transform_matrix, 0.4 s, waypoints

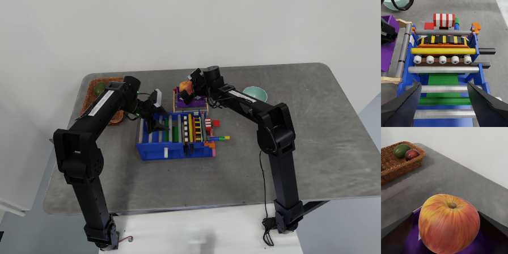R 558 -9 159, 63 60 -50, 69 -72 0, 87. L 375 85 172, -2 -71 -71, -100 2 1, 61. Camera -134 23 865, 57 -4 -82, -8 -100 -1
right matrix: 0.362 0.692 0.625 0.558 0.351 -0.722 0.596 -0.009 0.864 0.003 -0.504 0.159; gripper: 0.087
left matrix: -0.010 -1.000 -0.021 0.375 -0.705 0.022 -0.708 0.085 0.709 0.008 -0.705 0.172; gripper: 0.061

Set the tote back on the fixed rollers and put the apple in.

right matrix: 0.359 0.688 0.630 0.559 0.348 -0.726 0.593 -0.010 0.866 0.006 -0.501 0.161; gripper: 0.083
left matrix: -0.009 -1.000 -0.022 0.375 -0.705 0.022 -0.709 0.085 0.709 0.009 -0.705 0.172; gripper: 0.060
